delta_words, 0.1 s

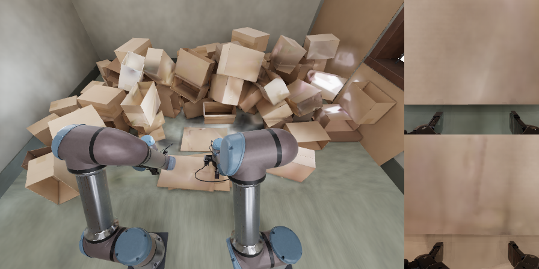R 75 1015 556, 0 100 0, 10 0 99, 87. L -331 1018 590, -1 100 0, -11 0 -99, 88. Camera 1046, -2 75 66, 100 3 0

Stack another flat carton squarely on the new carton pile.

R down 16 near 3 tipaway 0 close 1 L down 16 away 4
